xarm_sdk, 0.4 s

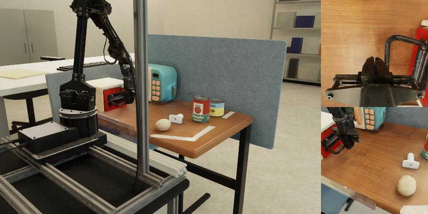R 275 106 45, 0 -1 -100, -4 100 -1, 0. Camera -376 -651 321, 71 65 -29, 68 -74 0
arm.set_servo_cartesian([274.5, 106.2, 44.5, -179.6, 0.2, -178.0])
arm.set_gripper_position(0)

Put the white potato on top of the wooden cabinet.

arm.set_servo_cartesian([259.0, 6.7, 57.5, -179.7, 0.3, -179.8])
arm.set_gripper_position(849)
